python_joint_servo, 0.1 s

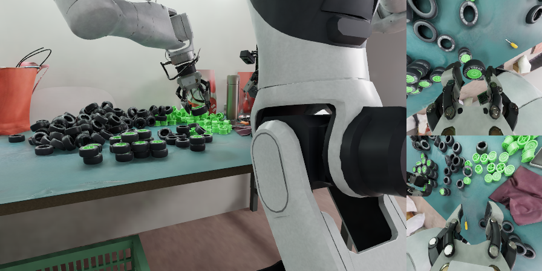R joints -25 -24 5 -120 2 20 30, 372 -115 174, 36 55 -75, 47 -81 -36, 50. L joints 48 -45 -33 -112 18 27 -77, 299 123 135, -7 -29 -95, -41 -87 29, 51. Camera -503 471 248, 89 -40 -23, -41 -91 0
right.servo_j([-0.443, -0.416, 0.083, -2.099, 0.040, 0.341, 0.530])
right.gripper.move(0.050)
left.servo_j([0.832, -0.783, -0.569, -1.955, 0.317, 0.479, -1.352])
left.gripper.move(0.051)

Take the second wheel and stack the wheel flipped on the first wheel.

right.servo_j([-0.357, -0.504, 0.114, -2.067, 0.128, 0.612, 0.714])
right.gripper.move(0.045)
left.servo_j([0.685, -0.841, -0.351, -1.971, 0.499, 0.608, -1.448])
left.gripper.move(0.035)
